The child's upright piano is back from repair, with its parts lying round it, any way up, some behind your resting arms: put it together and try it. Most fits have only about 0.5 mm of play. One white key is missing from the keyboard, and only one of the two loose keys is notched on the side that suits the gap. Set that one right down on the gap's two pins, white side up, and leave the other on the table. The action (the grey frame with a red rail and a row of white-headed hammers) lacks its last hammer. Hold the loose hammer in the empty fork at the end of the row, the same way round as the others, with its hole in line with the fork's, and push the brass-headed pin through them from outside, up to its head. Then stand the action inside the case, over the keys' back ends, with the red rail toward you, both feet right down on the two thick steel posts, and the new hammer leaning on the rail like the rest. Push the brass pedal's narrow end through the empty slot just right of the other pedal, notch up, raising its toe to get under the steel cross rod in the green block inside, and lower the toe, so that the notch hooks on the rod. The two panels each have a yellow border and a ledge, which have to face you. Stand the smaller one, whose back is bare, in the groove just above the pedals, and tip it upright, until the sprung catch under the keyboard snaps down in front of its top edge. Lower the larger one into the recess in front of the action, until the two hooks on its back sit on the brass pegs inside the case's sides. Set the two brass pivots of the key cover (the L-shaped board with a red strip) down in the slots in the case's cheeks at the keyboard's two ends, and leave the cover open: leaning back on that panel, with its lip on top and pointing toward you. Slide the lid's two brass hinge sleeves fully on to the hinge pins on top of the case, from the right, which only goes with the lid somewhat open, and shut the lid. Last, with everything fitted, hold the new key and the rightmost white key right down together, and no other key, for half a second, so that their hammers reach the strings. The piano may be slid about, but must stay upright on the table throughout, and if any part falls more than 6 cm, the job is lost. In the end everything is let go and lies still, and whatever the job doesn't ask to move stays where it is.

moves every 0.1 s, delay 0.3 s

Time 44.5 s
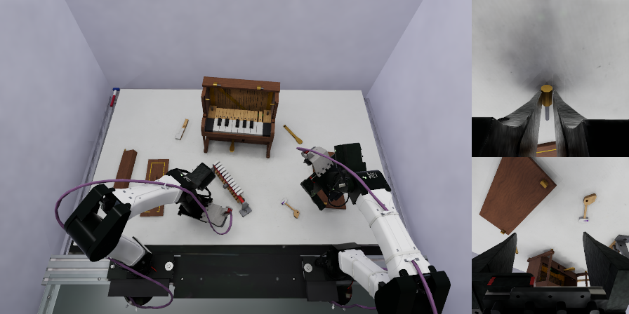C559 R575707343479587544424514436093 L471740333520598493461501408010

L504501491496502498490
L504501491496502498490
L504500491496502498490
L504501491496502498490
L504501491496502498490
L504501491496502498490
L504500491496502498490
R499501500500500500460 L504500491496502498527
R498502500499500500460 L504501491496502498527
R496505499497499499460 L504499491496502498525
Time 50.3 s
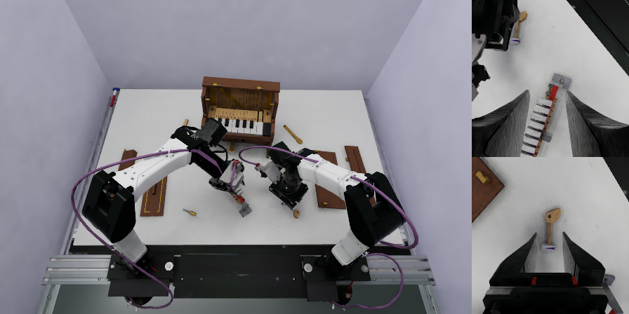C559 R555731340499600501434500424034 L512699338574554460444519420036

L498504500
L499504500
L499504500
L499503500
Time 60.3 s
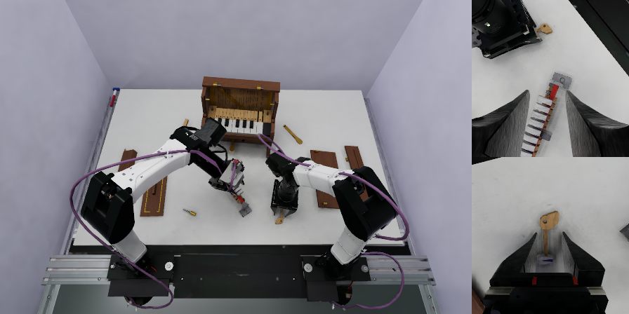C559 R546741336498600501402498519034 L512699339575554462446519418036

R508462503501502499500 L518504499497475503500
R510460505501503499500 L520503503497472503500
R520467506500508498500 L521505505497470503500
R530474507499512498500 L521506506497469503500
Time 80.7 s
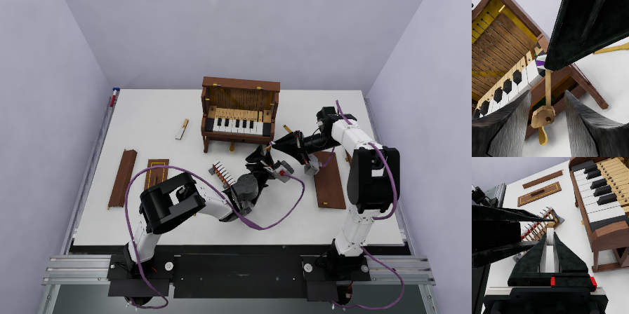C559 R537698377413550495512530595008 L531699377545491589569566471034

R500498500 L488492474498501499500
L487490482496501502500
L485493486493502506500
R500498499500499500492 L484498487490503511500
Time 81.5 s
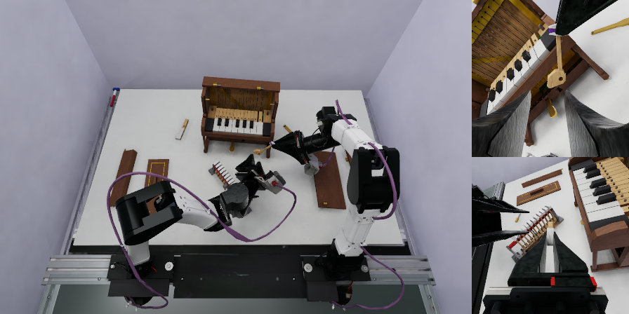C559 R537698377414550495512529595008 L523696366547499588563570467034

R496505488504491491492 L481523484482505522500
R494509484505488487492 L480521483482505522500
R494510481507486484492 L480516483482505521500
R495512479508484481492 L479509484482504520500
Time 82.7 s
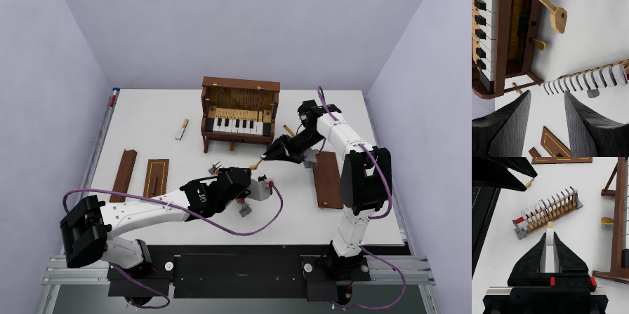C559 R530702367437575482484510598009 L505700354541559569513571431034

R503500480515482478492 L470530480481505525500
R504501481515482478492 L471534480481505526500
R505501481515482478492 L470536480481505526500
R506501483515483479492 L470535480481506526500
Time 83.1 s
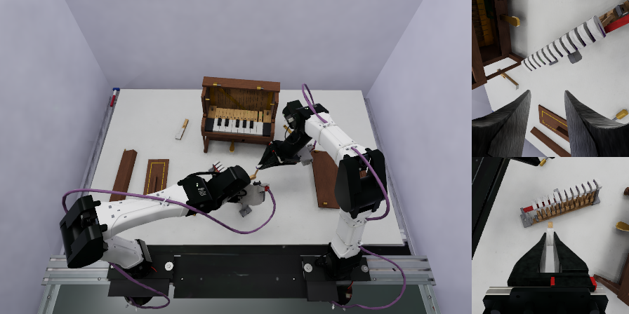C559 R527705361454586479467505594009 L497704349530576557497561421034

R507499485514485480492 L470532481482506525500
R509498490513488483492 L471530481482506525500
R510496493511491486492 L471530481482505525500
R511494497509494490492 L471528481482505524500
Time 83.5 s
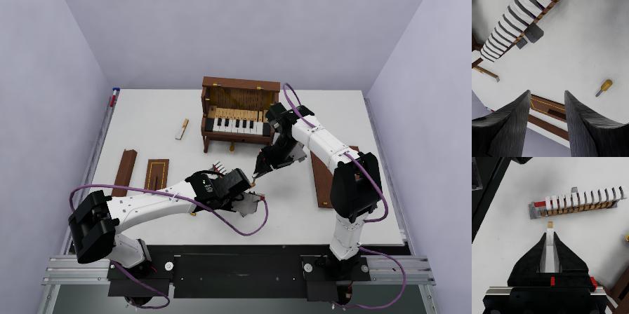C559 R524707355473595482451503587009 L489714343513589543482545413034

R511493500508496492492 L473525482483505522500
R510492501507497494492 L477519485486504519500
R509491501507498495492 L479516486488503517500
R508491501506498496492 L480514487489503515500
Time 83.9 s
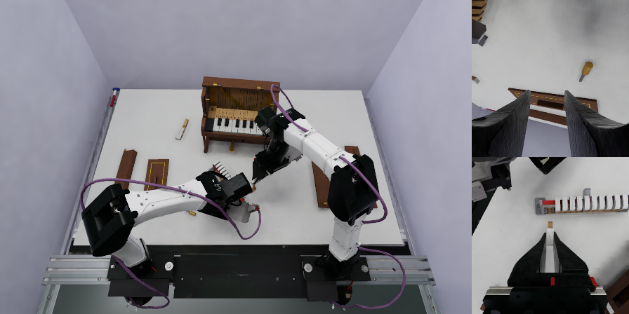C559 R523708352484598485443503582009 L482723339495595530470527409034

R508491501505499497492 L482512488490502514500
R507491500505499498492 L483511489490502513500
R505494500503499498492 L483510490491502512500
R503499500 L484509490491502512500
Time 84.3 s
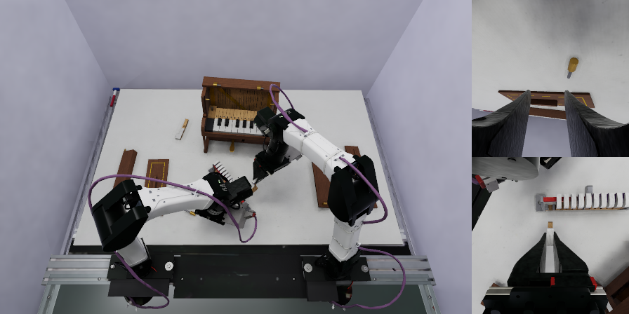C559 R524708352487598487442503582009 L479727337485596522465516408034

R501503500 L483508490492501511500
R499504500 L483509489491501512500
R499504500 L483508490492501511500
R499504500 L484507490492501511500
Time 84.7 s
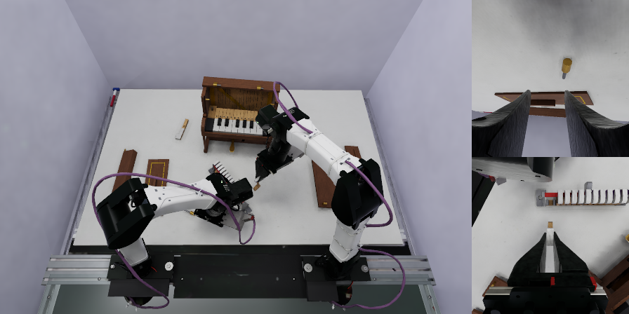C559 R526705352488599492442500581009 L477729336481596519462511408034

R499504500 L485505491493501509500
R499504500 L486504491494500509500
R499504500 L486504491494500508500
R499503500 L486504491494500508500
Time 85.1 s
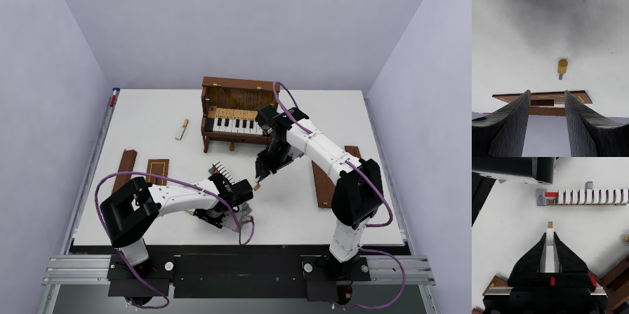C559 R526705352489599492441500581009 L476730335478596517461507408034

R499503500 L486504491494500508500
R499503500 L487503492495500508500
L490502494496500506500
L494500497498500503500
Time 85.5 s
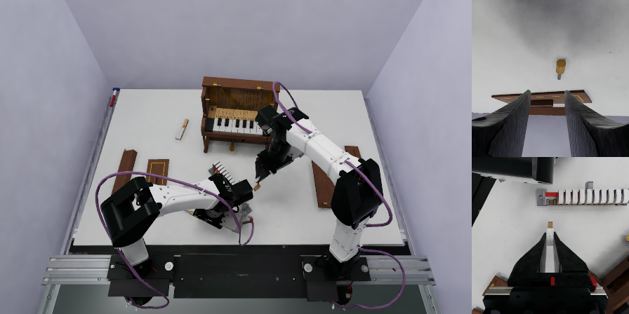C559 R526705352489599491441501581009 L476731335476596516461505408034

L497499499
hold
hold
hold
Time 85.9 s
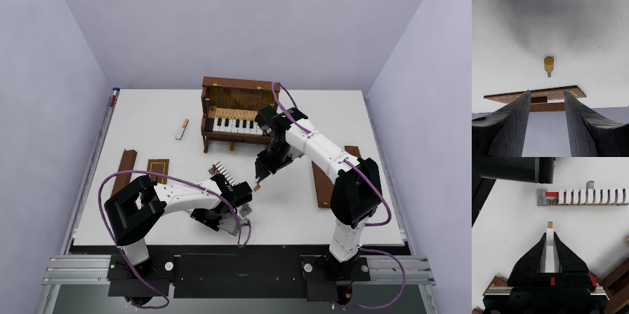C559 R526706352489599491441501581009 L473731333471595512461499408034

hold
L501501500
L501502500
L500506501
L500510502
L500515503
L502517504
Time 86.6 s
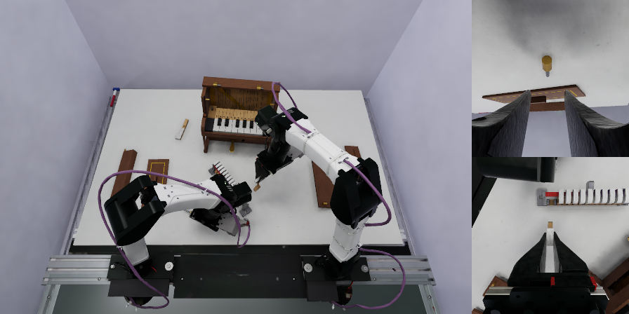C559 R526706352489599491441501581009 L472732333470595511461499408034

L504517505
L505516505
L506514505
L506513505
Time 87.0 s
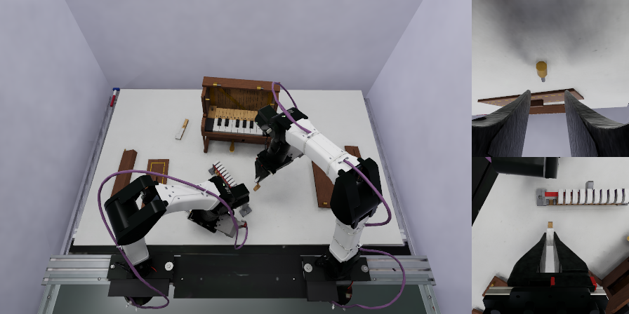C559 R526706352489599491441501581009 L470735332469594511461498408034

L506512505
L505511504
L505510504
L505509504
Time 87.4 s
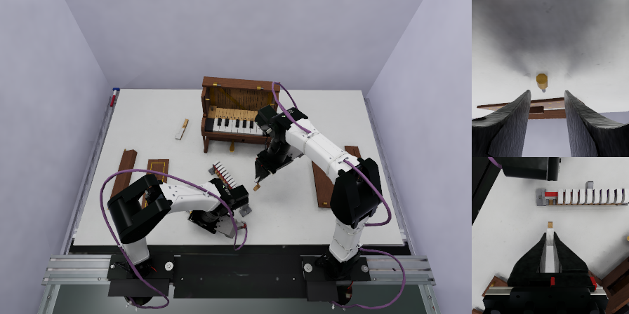C559 R526706352489599491441501581009 L470738333469595511461498408034

L505507504
L505506503
L504505503
L504505503
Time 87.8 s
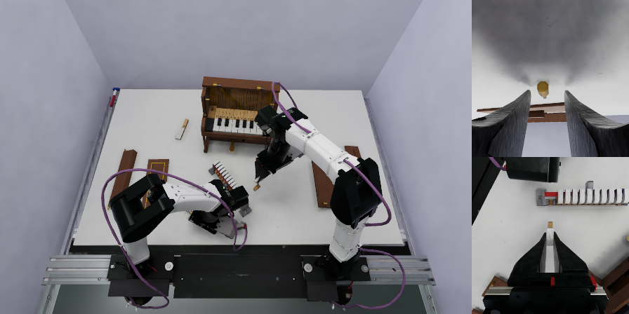C559 R526706352489599491441501581009 L470740333470595511461498408034

L503505503
L503504503
L503503502
L502502502
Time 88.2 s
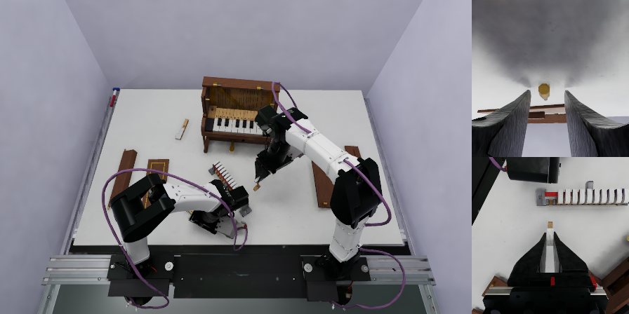C559 R526706352489599491441501581009 L471740333470595511461499408034

L502501501
hold
hold
L501500500500499500466
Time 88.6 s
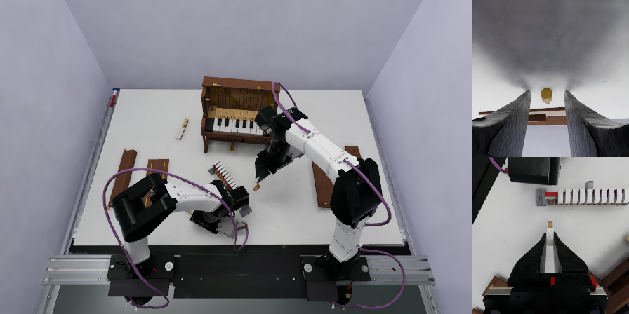C559 R526706352489599491441501581009 L471741333471595512461499408034

L500500500500499500466
L501500500500499500477
L501500501500499500490
L501500501500499500490
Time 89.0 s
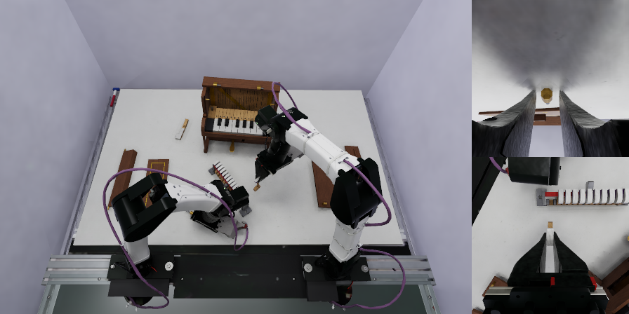C559 R526706352489599491441501581009 L471741333471595512461499408016

L501500501500500500490
L501499501
L501498500
L501492500
L501486500
L501477500500500499490
L501468500
L501465500500500494490
L502464501501501490490
L504469502501503484490
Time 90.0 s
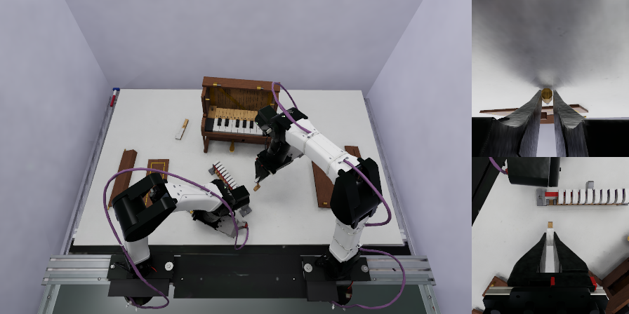C559 R526706352489599491441501581009 L471740334470595512461499408010

L506474502501505481490
L507480501500507478490
L509484501500507476490
R498502498499500501492 L513486503501508474490
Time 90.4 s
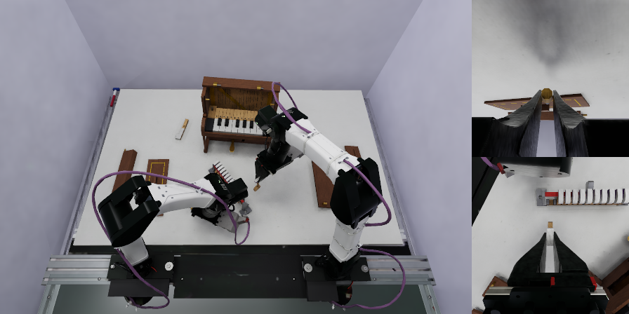C559 R526706352489599491441501581009 L473732335480597513462504408010

R496503497 L517485505502509472490
R494507496499501502492 L519485505502509471490
R492509496 L520484505502510470490
R491511496 L522484505503510470490
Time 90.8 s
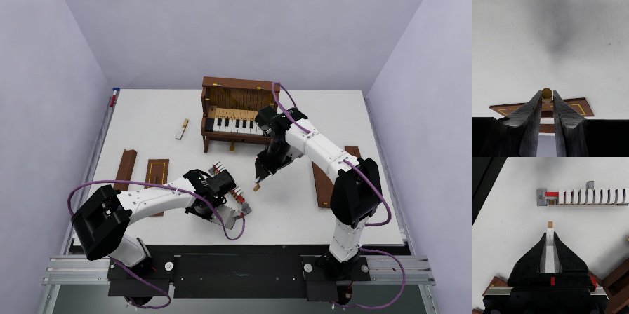C559 R526706352489599490441502581009 L473728336500599513461512409010

R489510497 L523483505503510469490
R489508499501502502492 L524483505504510469490
R490507500501502502492 L525483505504511468490
R493505501501503502492 L526486505505511468490
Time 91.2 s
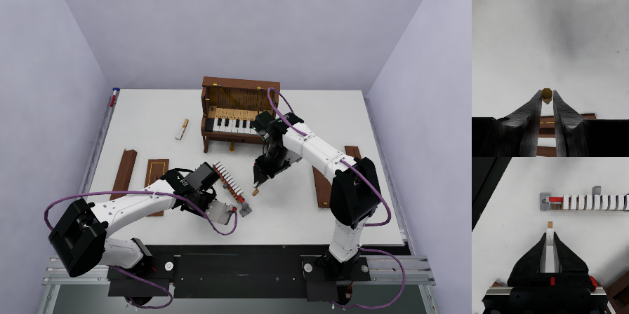C559 R525710349489599488440503580009 L475726337524596513461522410010

R495504501501503501492 L527487505505511467490
R496502502 L528488505506511467490
R496499503 L528487506506512466490
R497499503 L529486507508512465490
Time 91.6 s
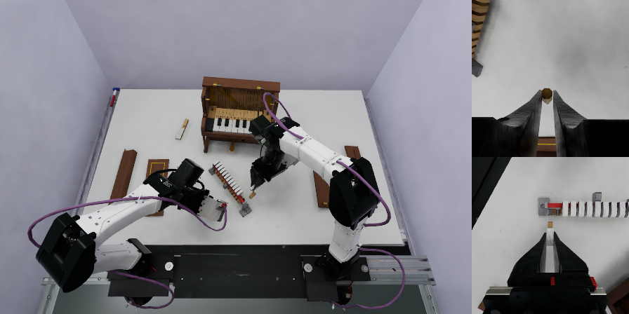C559 R523713348489599488440502580009 L478725339547588512465531412010

R498499502 L529484508508512465490
R498499502 L529483507509512465490
R499499502 L529482507509512465490
R499499501 L526483507509511467490
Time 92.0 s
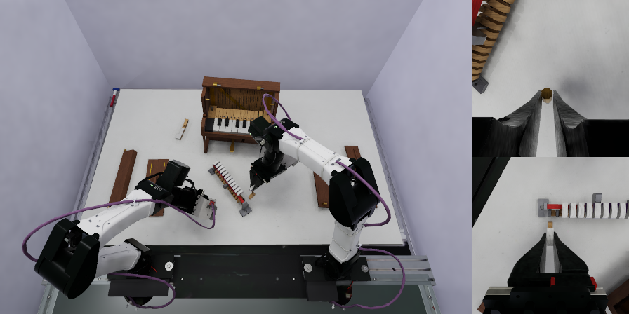C559 R522713348488599489441502580009 L481728340567573510471538412010

L524482506509511468490
L523479506510510470490
L521477505509509472490
L518476504509509475490
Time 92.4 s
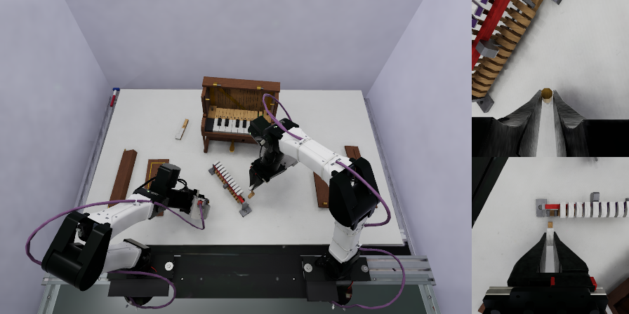C559 R522713349488599489442502581009 L485730341584554507478546414010

L516476504508508477490
L513477503508507480490
L511479501507507483490
L509478500507506486490
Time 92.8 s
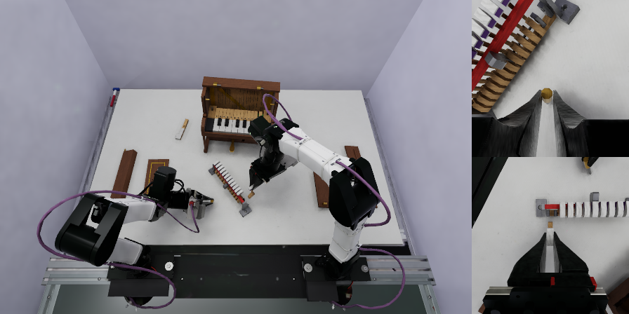C559 R522713349488599489442502582009 L489731343593535505485552416010

L508479500507505488490
L506481498506505490490
L505485496504504492490
L504486496504504494490
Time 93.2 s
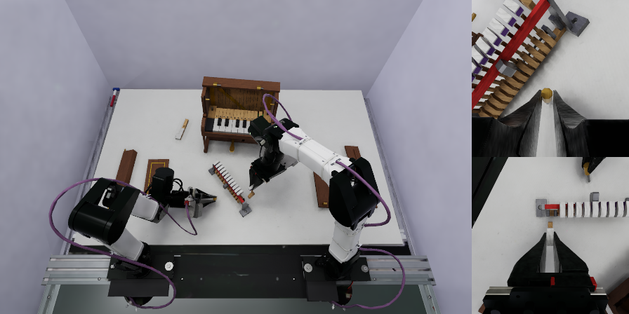C559 R522713349488599489442502582009 L491729344597524504490555417010

L503487496503504495490
L503489495502503496490
L502491495501503497490
L501494497
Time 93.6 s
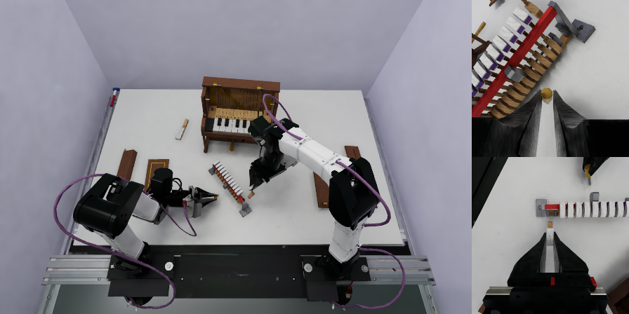C559 R522713349488599489442502582009 L492728345598519503491558419010

L501496499
L500496500
L500497501
L500498501
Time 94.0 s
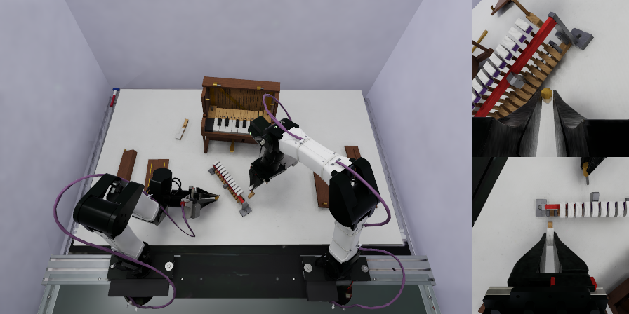C559 R522713349488599489442502582009 L493726343599516501491558419010

hold
L500502501
L500502501
L499502501
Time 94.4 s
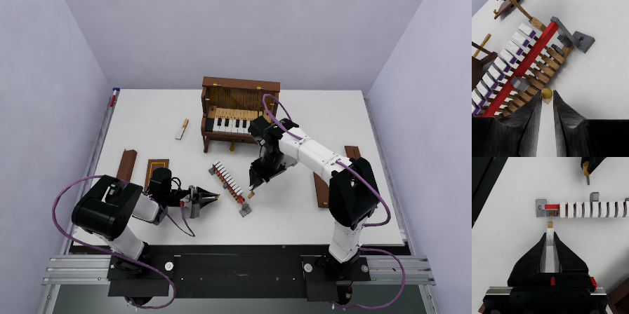C559 R522713349488599489442502582009 L493724343599516500491560420010

L500502501
L500502501
L500502501
L500502501
L500502501
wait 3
R499499500
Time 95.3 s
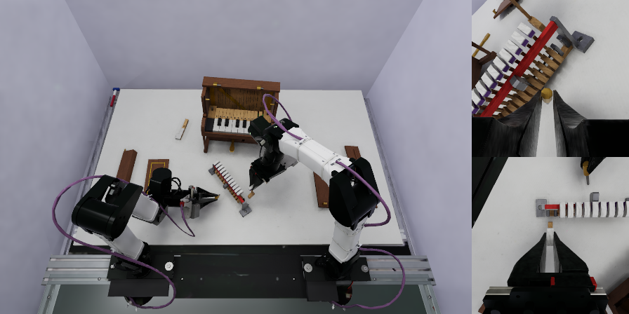C559 R522713349488599489442502581009 L493725343599516500491559420010

R497500499
R496501498
R494501497501500500492
R492502496
R492503496502501500492
R492504497
R493505497502502499492
R495505497502503498492
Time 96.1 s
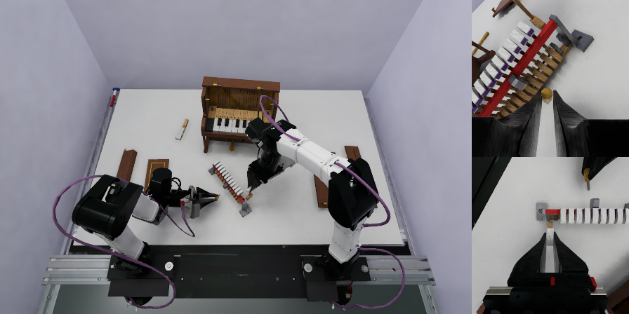C559 R519713347488599490440501580009 L493725343599516501491559420010

R496506497502503498492
R498506498502503498492
R500506500502503499492
R500506500502503499492
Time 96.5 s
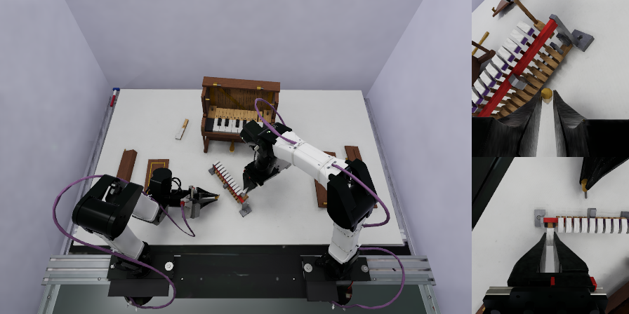C559 R516714345487599491439500580009 L493725343599516501491559420010

R500505501502503499492
R500504500502502499492
R500504500502502499492
R501504500502502499492
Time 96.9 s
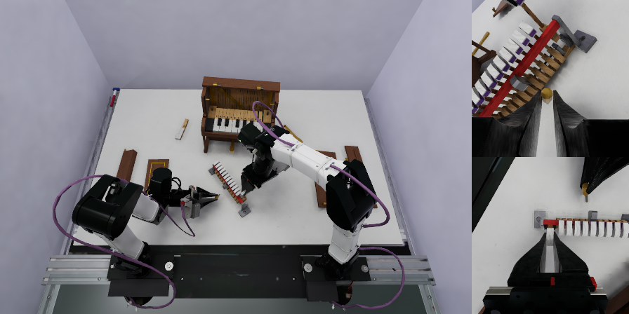C559 R515715345487599491440499580009 L493725344599516501491559420010

R502504501502503499492
R502503501502503499492
R503502502502503499492
R503502502502502498492
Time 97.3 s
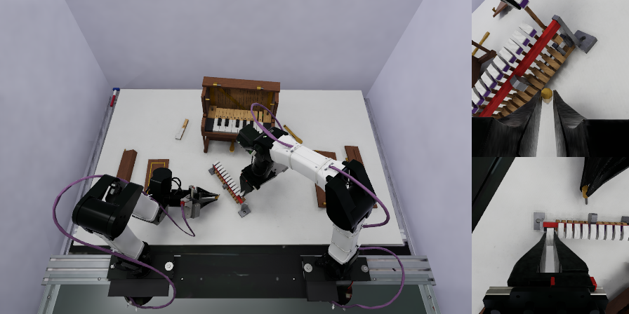C559 R514716344487599491440499580009 L493725344599516501491559420010

R503502502502502498492
R503502502
R503501501
R502501501
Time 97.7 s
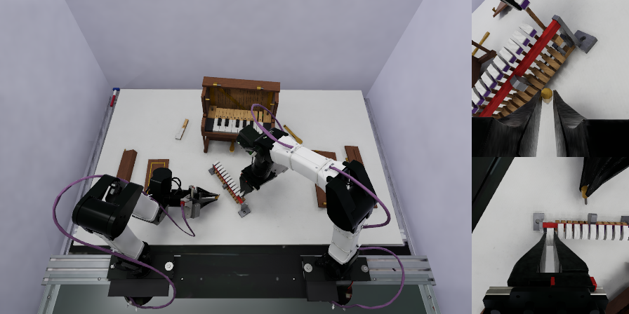C559 R514716344486599492440498580009 L493725344599516501491559420010

hold
hold
hold
hold
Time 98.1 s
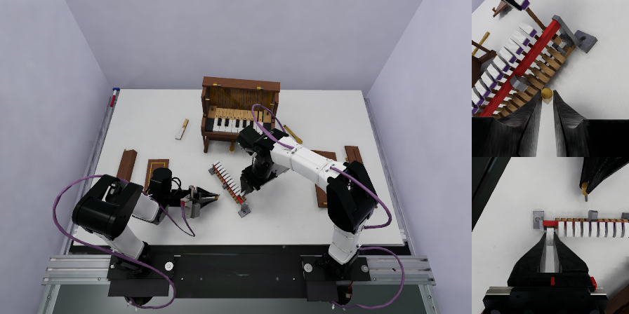C559 R515716344488599494442498581009 L493725344599516501491559420010

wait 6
R499500499
R498500498499501500492
R497500498499502500492
R497500498
R498500498
hold
hold
